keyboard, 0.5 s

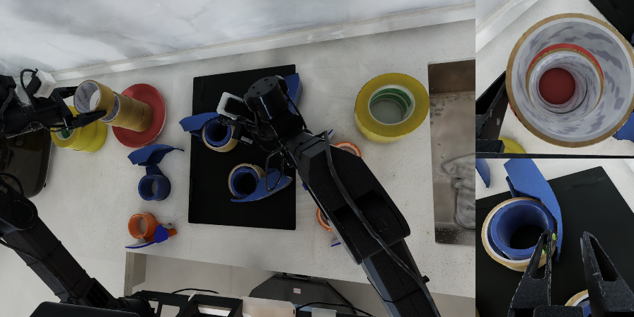R -244 618 181, -82 45 35, 39 0 92, 25. L -589 531 224, 52 72 45, 70 -6 -71, 92. Camera 719, -34 93 11, 94 34 0

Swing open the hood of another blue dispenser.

R> a14 f21 w3 e2 L> a3 f19 s5 x40
